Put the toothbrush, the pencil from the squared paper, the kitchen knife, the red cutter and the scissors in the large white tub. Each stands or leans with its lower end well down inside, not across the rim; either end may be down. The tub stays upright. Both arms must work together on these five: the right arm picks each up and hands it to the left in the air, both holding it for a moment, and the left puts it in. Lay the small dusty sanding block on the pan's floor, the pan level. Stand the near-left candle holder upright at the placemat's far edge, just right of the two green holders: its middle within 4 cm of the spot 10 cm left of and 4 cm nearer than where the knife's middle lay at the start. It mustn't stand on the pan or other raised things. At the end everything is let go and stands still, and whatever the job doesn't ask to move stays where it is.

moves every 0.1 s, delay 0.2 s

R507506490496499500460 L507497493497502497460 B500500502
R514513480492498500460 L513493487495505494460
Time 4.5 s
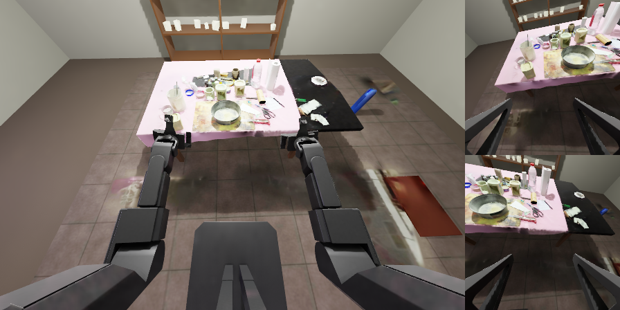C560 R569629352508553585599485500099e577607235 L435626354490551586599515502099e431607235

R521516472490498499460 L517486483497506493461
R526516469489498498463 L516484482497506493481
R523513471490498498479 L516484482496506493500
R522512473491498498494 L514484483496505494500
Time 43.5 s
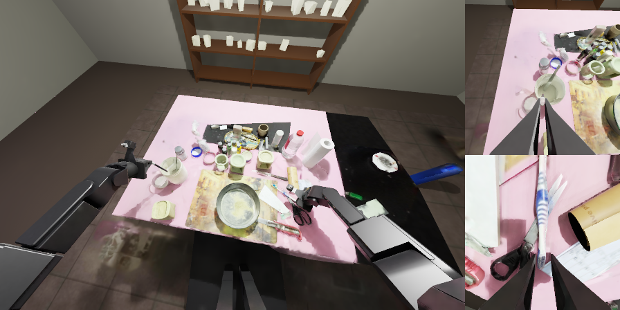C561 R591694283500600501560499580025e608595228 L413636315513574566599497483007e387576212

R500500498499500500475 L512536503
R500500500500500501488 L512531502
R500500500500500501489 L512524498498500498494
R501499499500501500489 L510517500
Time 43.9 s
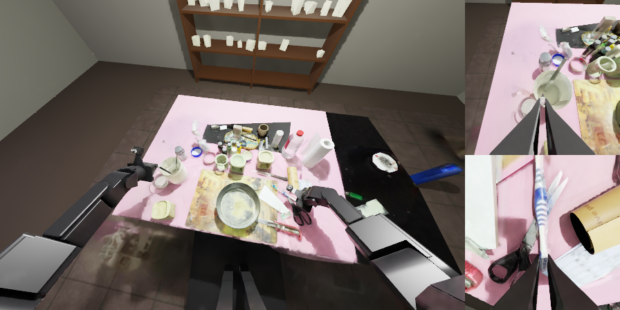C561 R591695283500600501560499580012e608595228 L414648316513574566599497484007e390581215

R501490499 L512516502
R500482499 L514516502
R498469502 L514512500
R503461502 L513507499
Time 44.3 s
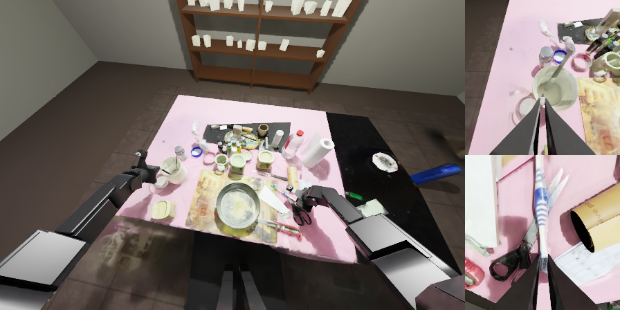C561 R590694282501600499560500580012e608595228 L413653316513574566599497484007e392583216

R506457505504499502490 L513504500500501498526
R503456506506498504490 L513504500499502498526
R502457504507498506490 L513504500499502498520
R502457502507498508490 L512503501e508507499
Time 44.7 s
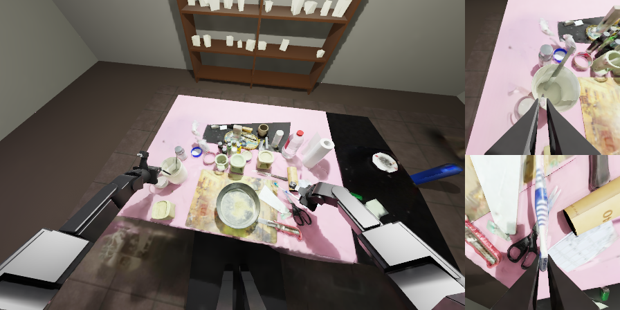C561 R589681282498600500560502580012e612592221 L414655316513574566599497484020e393584217

R496460503508498508490 L508491492e502501488
R489463505509497508490 L501478485
R480474504508497508490 L499466480
R480483503506498506490 L498460481
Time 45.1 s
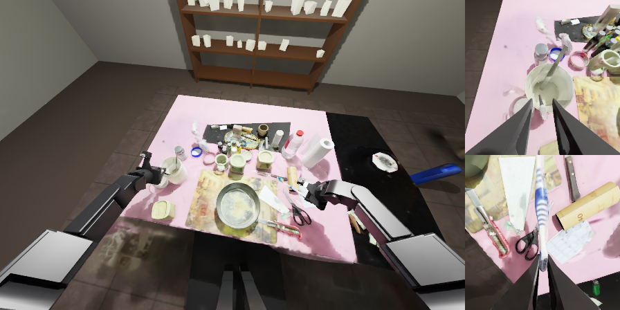C561 R588667283486599508559502581012e618588214 L417655315515575565598495483032e394584215

R478488503505498506490 L496456484503502502500
R484491502504499505490 L500469491503502501500
R480492501503499505490 L513475493500504498514
R475493501504499506490 L522474493497505496514
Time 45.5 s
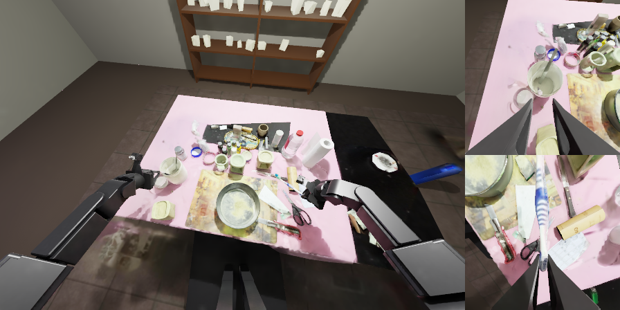C561 R581661285479597514557500582012e618587212 L417643307515575565599494484032e390579206

R470492502505499507490 L527467493499506495507
R470492501504498507490 L530469495499506495500
R472493500504498506490 L532474496498507495500
R472493501504498506490 L535475498498507494500
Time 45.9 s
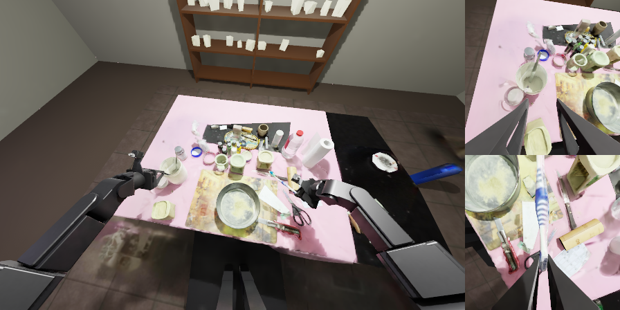C561 R573660286471594519557501582012e615590211 L425636304523576561597486481044e390578204

R480494499503498505490 L524482500500505497500
R481494499503499504490 L527480501501505496500
R479494500504499504490 L531481497498505495500
R470492500505498507490 L541476498498506493500
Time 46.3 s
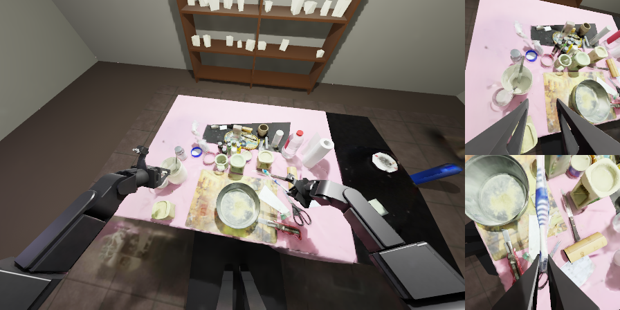C561 R565658287465591522555501583012e612592211 L434630302530577556595480476044e390578205

R479494499503498505490 L531481500500505494500
R481494499503498504490 L531481499501505494500
R478493500504499505490 L532482496498505495500
R471492501504498506490 L542476497499506492500
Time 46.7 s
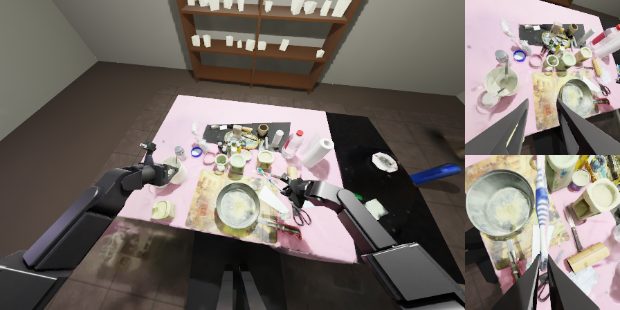C561 R557657288459588525554501584012e609594210 L444624302537577552593473473044e392581207

R479494499503498504490 L531480499501505494500e512512506
R481493500503499504490 L528483498500505495500e512512506
R479491503504499505490 L532482497498505494500
R471491502505498507490 L539475499499505493500
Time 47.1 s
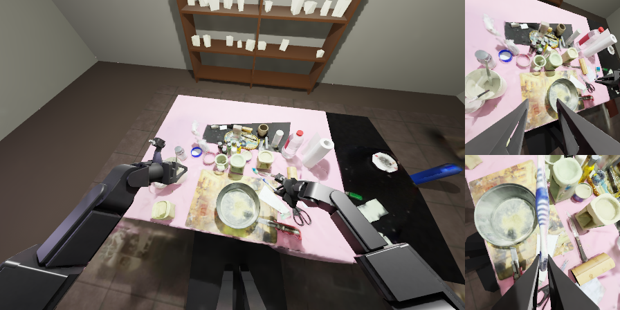C561 R550656289454584528553501585012e606596210 L456620300545576546589465470044e395585210

R480493501504498504490 L529480498500505495500
R482492501503499504490 L529482497500505494500
R479491503504499505490 L532483496498505494500
R472490503505498506490 L542478497499506492500
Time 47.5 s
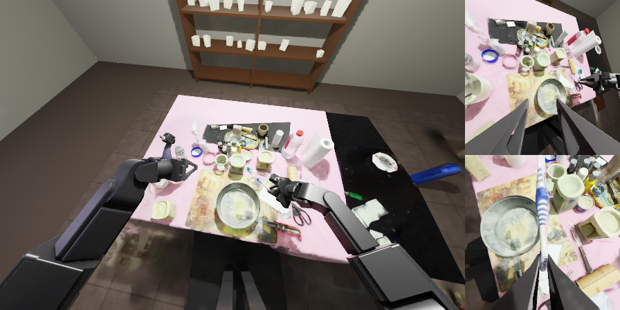C561 R542656289448580530552501585012e603598210 L466614300552575541585458468044e400590214

R479491503504499505490 L530481497500505494500
R482490505504499504490 L528489498499505494500
R479489506505499505490 L533496499497506494500
R472487506505498507490 L542497502497507491500
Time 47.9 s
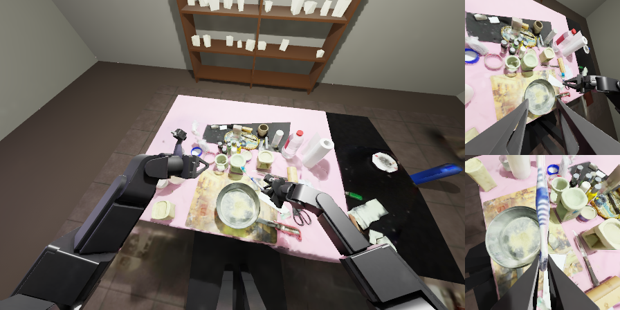C561 R535655289443576533551501586012e599600210 L477610299560572536580450466044e406594219

R481490504504499505490 L526500502498504494500
R486487506504499504490 L519510503497503497500
R486484507504499504490 L524516504496504496500
R481480509505499506490 L530517506496505494500
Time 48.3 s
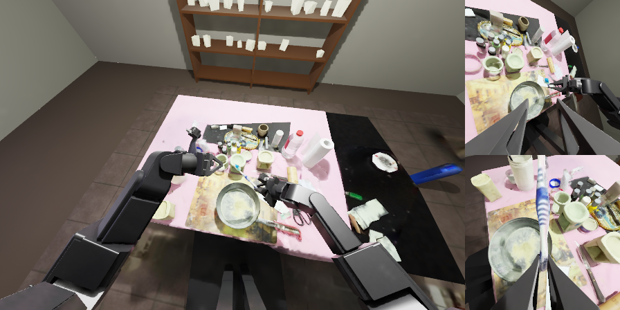C561 R527652291438570535550501586012e596602211 L489609300568567529573442463044e413598224

R483480508505499506490 L522513505497503495500
R490485505503499503490 L514513504
R494489503 L513512503
R494488504 L514510502
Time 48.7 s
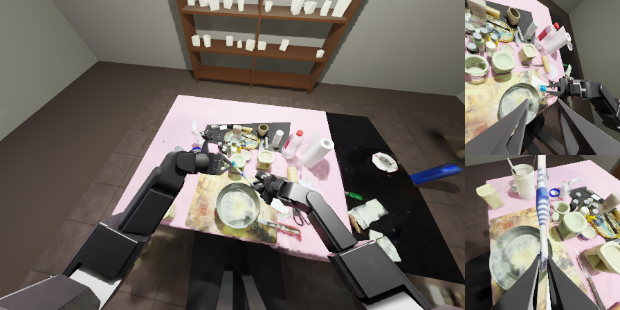C561 R523649293435566537550500587012e594602212 L498615302573564524567436463044e418601228

R494488503 L511508503
R494488503502500502490 L509506503
R494489503 L507505502
R494489503502500502490 L507504502
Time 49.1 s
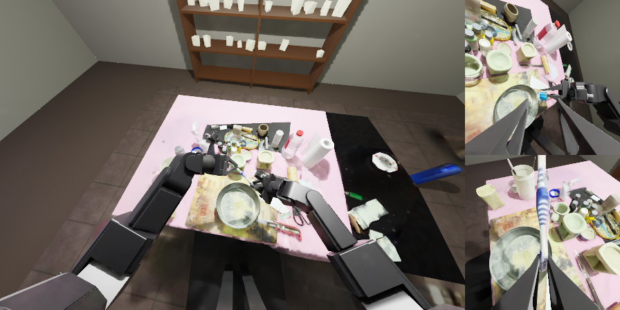C561 R522648293435566537550500587012e594603212 L503619303574563523567435463045e421602229

R495490503 L507504502
R495489503502499502490 L508503502
R495490503 L506503501
R496490503 L504501500500501501460
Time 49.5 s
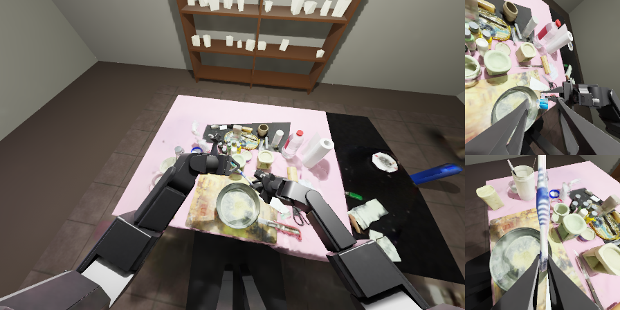C561 R521647293435566537550500587012e594603212 L505621304574563523567435464045e423603230

R496491502 L502500500500501501460
R496491501 L502498501501501500472
R496491501 L502498500501501500492
R496492501 L502499499
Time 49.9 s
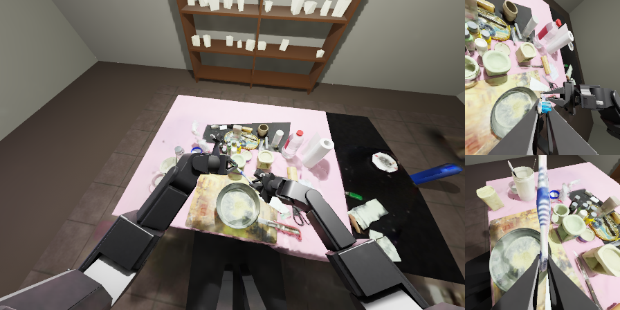C561 R521647294435566537550500587012e594603213 L506621304574564523567435464006e424603230

R497493501
R497493501
R497494501
R497494501
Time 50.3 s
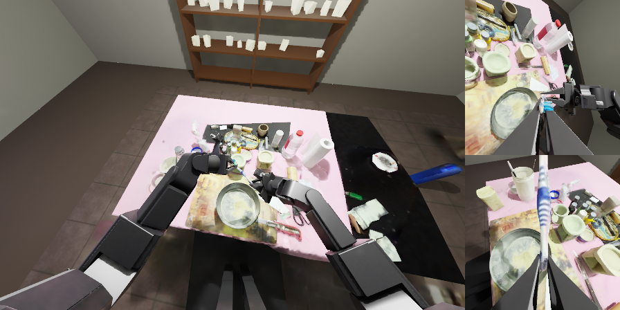C561 R521646294435566538550500587012e594603213 L506621304574563523567435463004e424603231

R497495500
R498496500 L500502499
R498496500 L500502499
R498497500 L500502499
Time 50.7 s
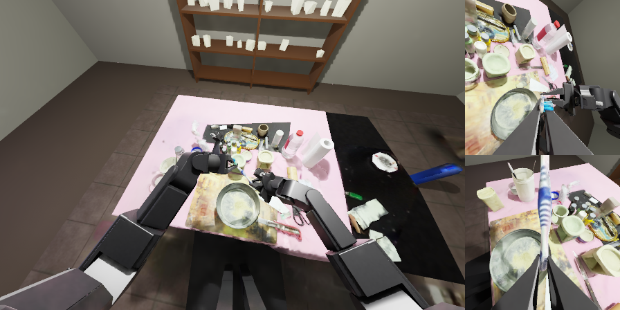C561 R521646294435566538550499587012e594603213 L506620305574563523567436462004e424603231

R498497500 L500502499
R498497500 L500503499
R498497500 L500503499
R498497500500500501520 L500503499
R498498500500500501520 L500503499
R499499500501500500516 L500503498
R506511499498501497500 L500501498
R507512498497501497500 L501501498
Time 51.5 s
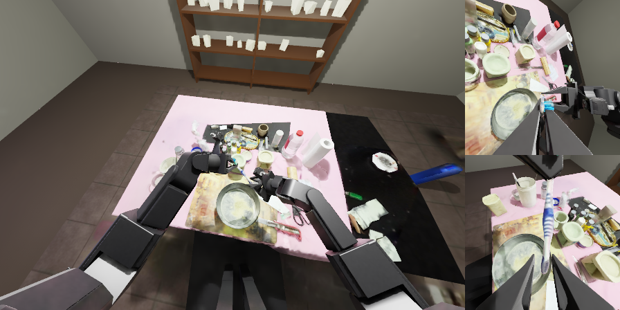C561 R519642294432562539549499587029e593603213 L506620305574563523567436462004e424603231

R506510499498501498500 L501501498
R505508499
R513498494 L489495503501499503497
R522488489 L478489507503497506497
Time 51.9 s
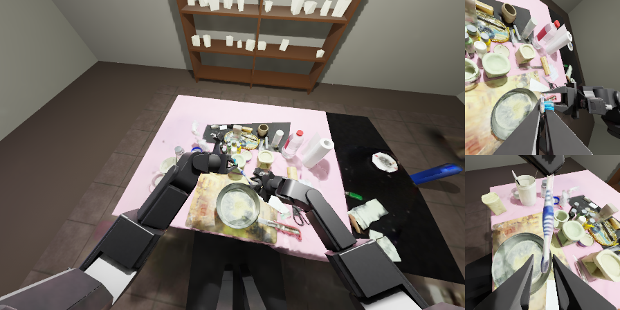C561 R519643294433563538549499587030e594603212 L506621304574563523567436462004e424603231

R529487482499500496540 L467484510506496507497
R533493477498498492540 L460484510507496508497
R527494478497498493527 L455489509506495510497
R528499479497498492509 L458489507506495509497
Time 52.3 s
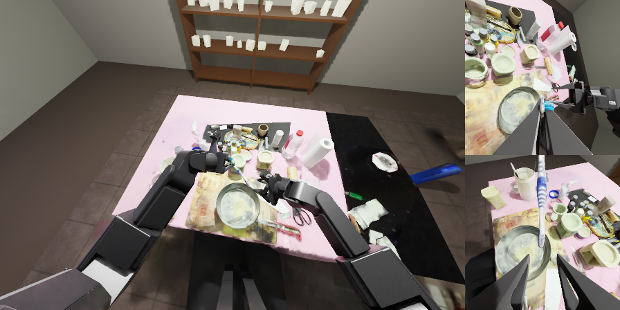C561 R527642290436568536549500587054e598600209 L501619306569567527572441463004e422602231

R527503477497497491500 L460488506506496508497
R528506475496497490500 L458489506505496509497
R528506476496497490500 L457489507505495510497
R528506477497497490500 L458488506506495509497
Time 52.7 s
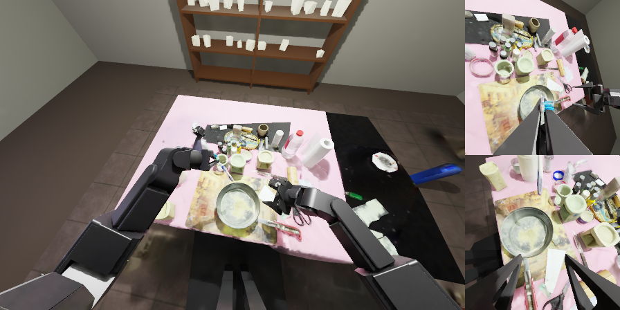C561 R538645281445578530546499589071e606595204 L486617308559573534580452465004e413598229

R528506477497497490500 L459489505506496509497
R528509476496497489500 L458490505505496510497
R528510477496497489500 L458488507505496509497
R527510478496497489500 L459488507506496509497
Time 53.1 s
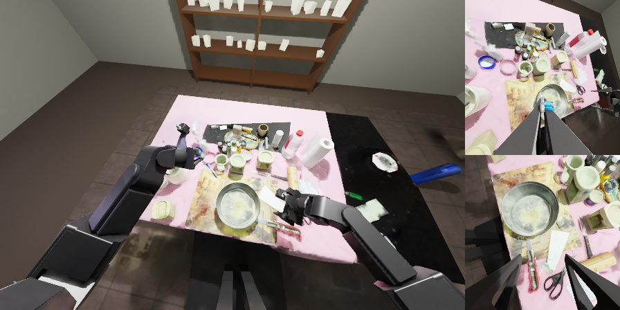C561 R549649272456587523543499590071e612590200 L472615310548578541587463468004e406594226

R526514478495497489500 L458489506506495510497e482486490
R523517478495497489500 L459489505505495509497e483486489
R523519479495497489500 L462489505505496508497
R521525477493497489500 L459489506505497510497
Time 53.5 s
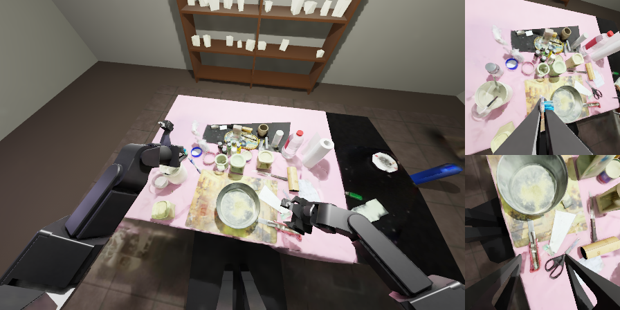C561 R558654265469594517540497592071e616586197 L457614312535580548593475473004e399589223

R522528478493497488500 L458489506505496510497
R519527481494498489500 L460490507505496509497
R511517488496499494500 L473493504503498506497
R507515491496499496500 L476494504502498506497
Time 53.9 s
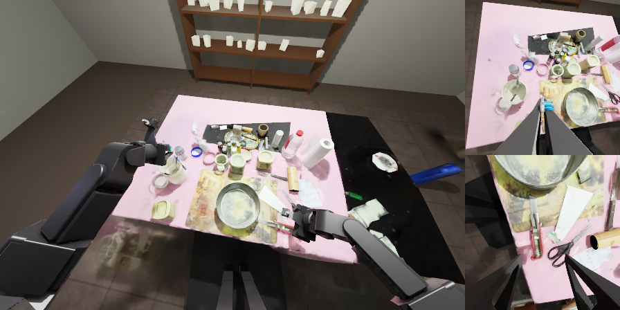C561 R566664257484598509536497593071e616586197 L444611314524580554596487477004e394584221

R507515493497499495500 L476495504503497506497
R505516494497499495500 L474495504503497506497
R501513495498500496500 L477496503501498505497
R500511497498500497500 L480495503501498505497
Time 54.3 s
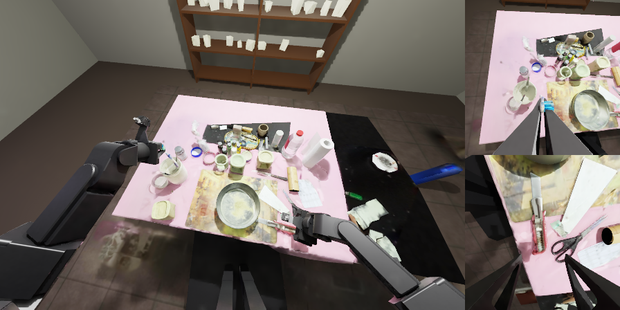C561 R570670254492600504534499594071e616586198 L437610315518580558598493479004e391582219

R501508497 L482494504502498504497
R502508499499499498500 L484495503502499504497
R502508498499499497500 L483496502501499504497
R500507498 L483495502501499504497
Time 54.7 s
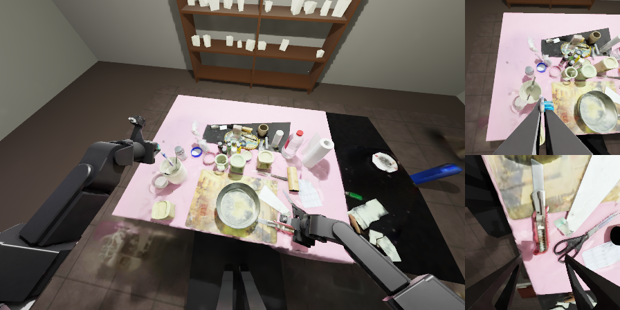C561 R572674252496600502534500594071e614588199 L433610316514579559598496481004e390580218

R499506498499500499500 L484494503501498504497
R500504499 L487495503501499503497
R498502501 L490495502
R498501501 L490495502
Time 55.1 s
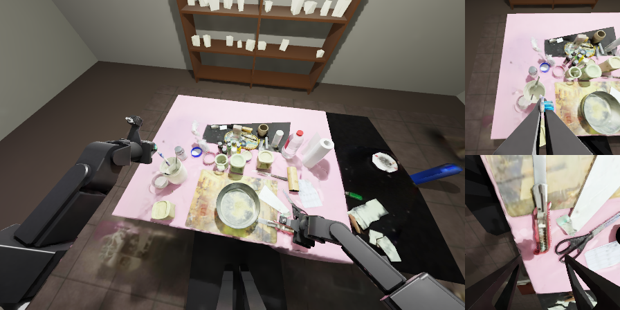C561 R572676251499600500533500594071e614588199 L430610316512579560598499482004e389579218

R498501501 L491495502
L492495502
L492495501
L494496501
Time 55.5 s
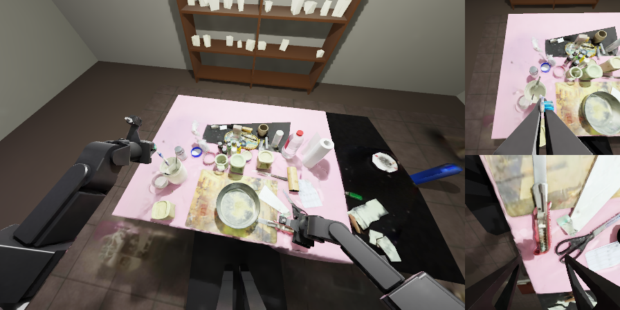C561 R572676251499600500533500594071e613589199 L429610316511579560598500482004e389579218

L497498501
hold
hold
hold
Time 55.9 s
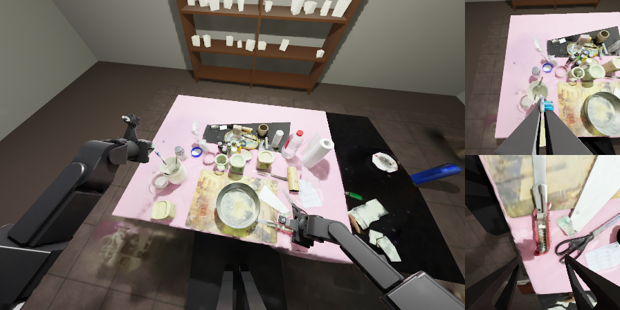C561 R572677251499600500533500594071e613589200 L428609317510579560598501483004e388578217

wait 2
R500508498500500500496 L497506493503500501497
R501516497 L493512486506499501497
R501523494499501499500 L493528482503499502497
R502526495 L497533487
R501521495498502499500 L499529493500500500497
R502517496 L501533496
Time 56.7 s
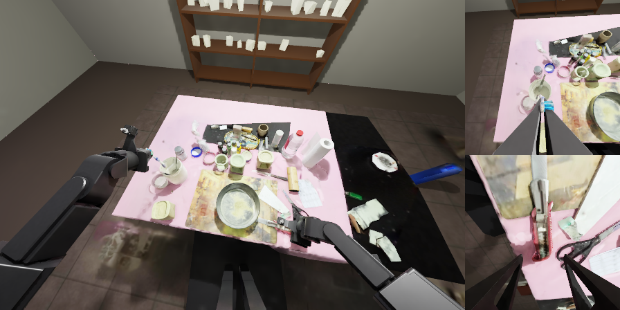C560 R570683255500600502534499594068e609590205 L423614317508575566598504483004e386576215

R502517498 L505541497
R502515498 L506538498497499498497
R502510498 L506537500498499498497
R501506498 L505536504
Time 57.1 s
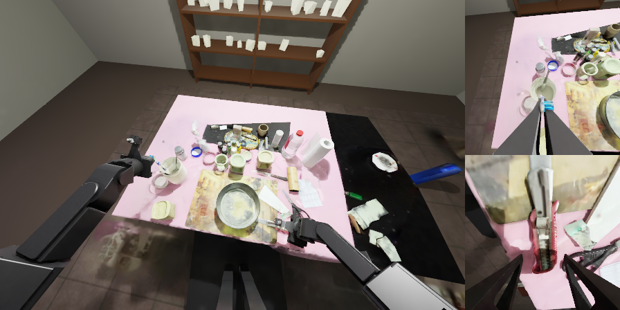C560 R570689254500600501535499594068e607592207 L421624317507574567598506482004e387577214

R501504499 L506533503
R500504500 L506535502
R501505500 L507536504
R500504499 L507533502
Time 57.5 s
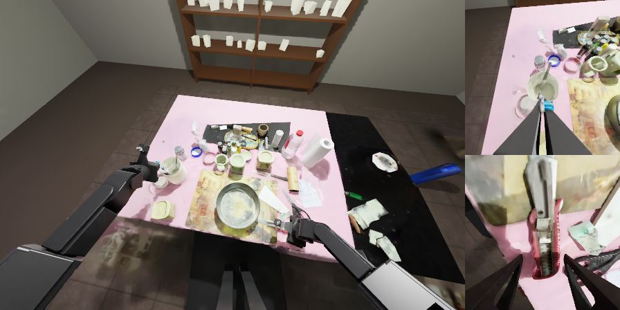C560 R571692254500600500535500594068e605593208 L420638318507574567598505483004e390581215

R500502499500500500460 L508526500
R500501499500500500460 L509519502
R500500500500500500460 L509517504
R500500500500500500460 L510517503
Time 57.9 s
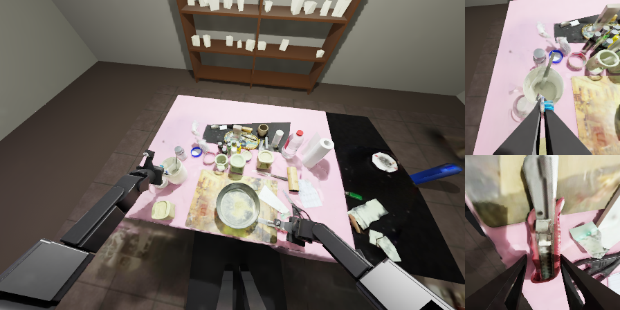C560 R571694254500600500535500594050e605594209 L419648318507575566598505484004e393584217

R501495498500500500460 L510512501
R501489496500500500460 L511506501
R501477495 L512502502500501499529
R499467494 L512501502500501499529
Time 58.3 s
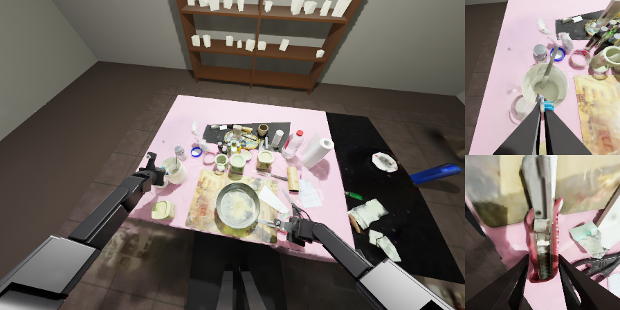C560 R571693254501600500535500594048e605593208 L418653319506575566599505484004e394586219

R503460499502500502490 L512501502500501498521
R504457504503500503490 L512501502
R502464506504499503490 L509501501e507506499
R500461505506500507490 L504489493e501499489
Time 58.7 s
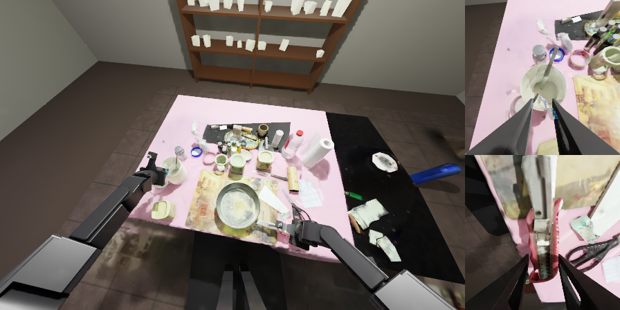C560 R570683251500600498536502593048e609590203 L420653319507575566599505484031e394586219

R499454502506502511490 L500476485
R496453509507501511490 L500457476
R488458518508501512490 L502447471
R479470524508501512490 L509448481502504499514
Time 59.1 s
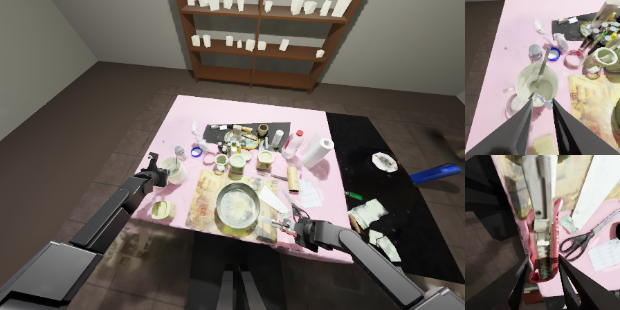C560 R569669252489599504538501592048e614584198 L423649315508576565599502484031e395586215

R481481523506501509490 L523458491500506495514
R480487523505501508490 L529465496499506492508
R485489519505501505490 L516475498500504496500
R482491516504501506490 L516477499500504497500
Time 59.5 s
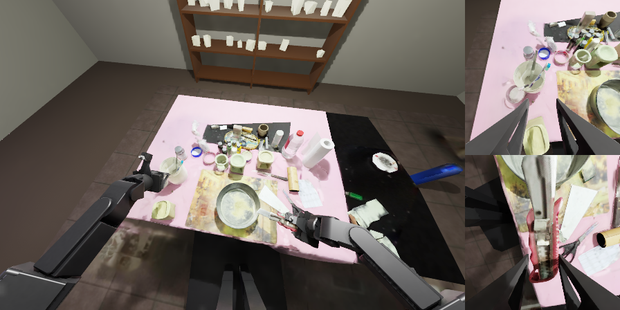C561 R565662255476596511540499592048e618583194 L431636302515577562598496481044e394582202

R478490517504501508490 L523478498498505495500
R475489523504501509490 L532474499498506493500
R482492516503501506490 L523479502500504495500
R484494514503501506490 L525479500500505495500
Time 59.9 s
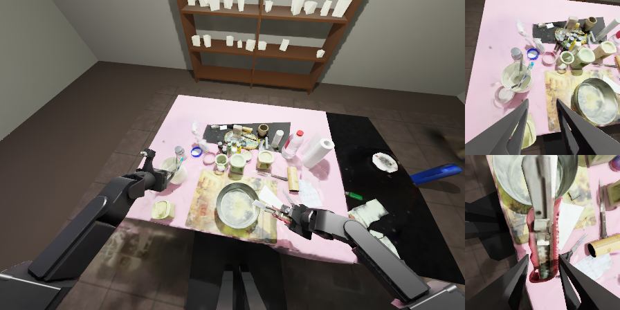C561 R558659262469594517541498591048e615586196 L439629300524579557597488477044e394582203

R482495514502501507490 L531481496497505493500
R478494520503502508490 L539475499498506491500
R484494515503501506490 L529480500500504493500
R485495512502501506490 L527480499500504494500
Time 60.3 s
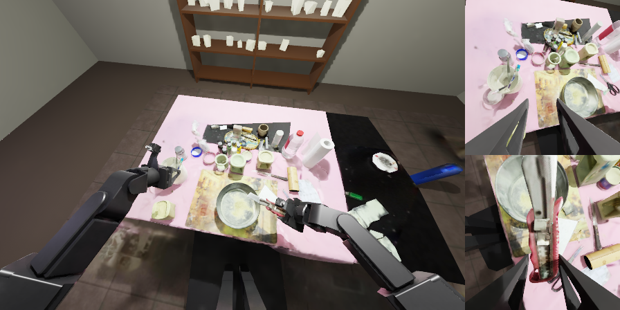C561 R551658268461590521542497590048e612590199 L448623300532579552594479473044e394584206

R483495514502501507490 L531481495497505493500
R477493521503502508490 L539475498499506490500
R483494515503501506490 L528480499500504493500
R484495512502501506490 L526482498499504494500
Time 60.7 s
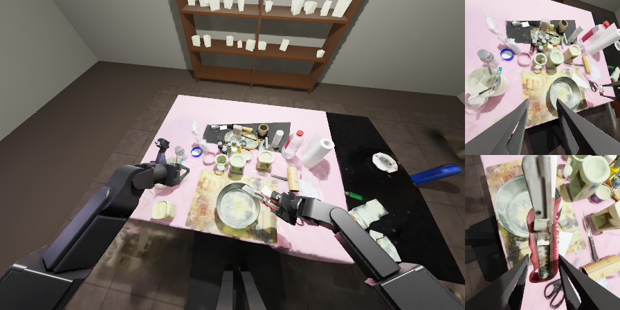C561 R544656274454585525544497590048e609593202 L459618299542578546590469470044e398587210

R484495514502501507490 L531481496497505493500
R478493521503502508490 L539476498498506491500e521517514
R484494515502502506490 L528481498500505493500e516512509
R484494513502501506490 L529488500499504492500
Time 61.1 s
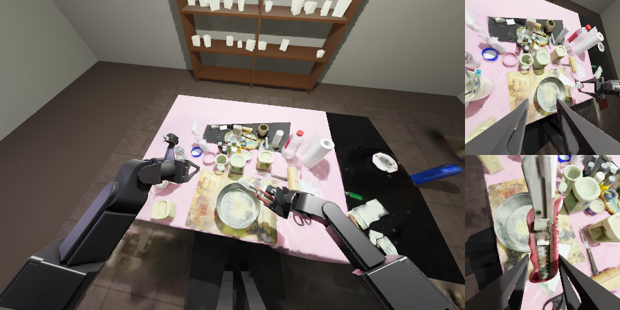C561 R537655281448580529545498589048e605596206 L470612298551576540586460467044e402592214

R482495514502501507490 L533495499496506491500
R478492521504502509490 L542495502496506489500
R485493515503501506490 L524500502497503494500
R488491509502501505490 L521509503496504494500e508504511
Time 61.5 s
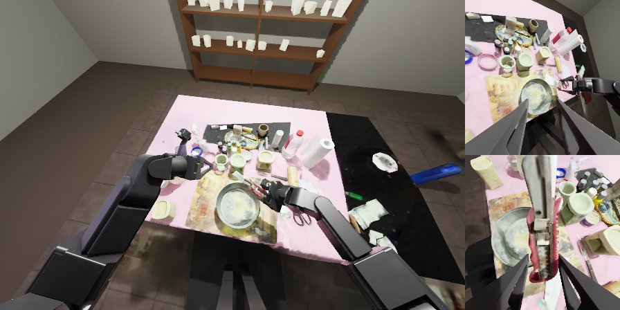C561 R532653285443576532547499588048e601599209 L481608298561571535579450464044e409596219

R486487510502502506490 L524516505495505493500e509504513
R482483513503502507490 L526520508495504494500
R485483513503501507490 L521516505496503495500
R492487508502500504490 L516514503497502498500
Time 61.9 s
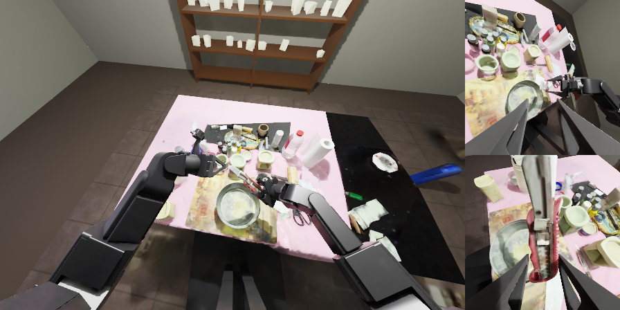C561 R525651290438570535548499587048e597601212 L492610299570566527571440462044e414599224

R496491504 L512512505
R496492502 L513510504
R495491502 L510508503
R496491502 L507507502
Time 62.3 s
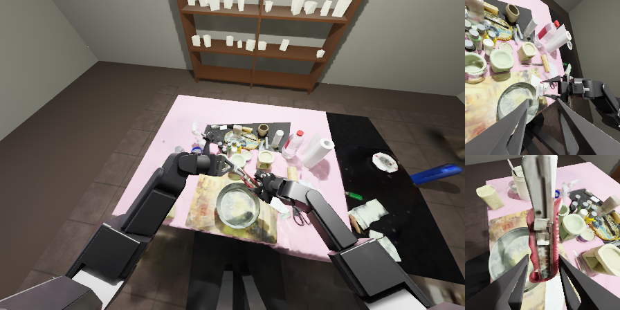C561 R522647294435566537549500587048e595602213 L499616301574563523567436463044e419602227

R496490503 L506506503
R496490503 L506505502
R495490503 L506505502
R495489502 L507505502
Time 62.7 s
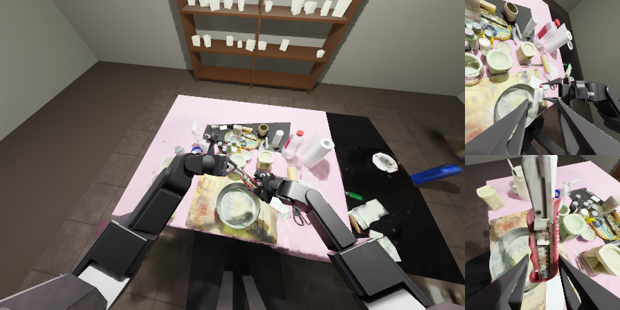C561 R522647294435566537549500587048e595602214 L502619302574564522567435463044e421603228

R495489502 L505504502
R496489502 L503502501500500500460
R496489502502500502490 L501501501501500500460
R496489502502500502490 L501500500501500500471
